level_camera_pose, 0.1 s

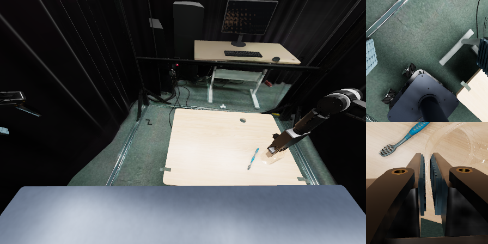R 455 606 285, 0 100 0, 95 0 30, 5. L -492 300 244, 1 95 30, 75 -21 63, 84. Base. Camera 746, 0 77 64, 100 0 0
R614652321500600500595500530005 L377575311501595530575479563084 B500500500

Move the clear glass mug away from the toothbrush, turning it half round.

R612652325500600500590500543000
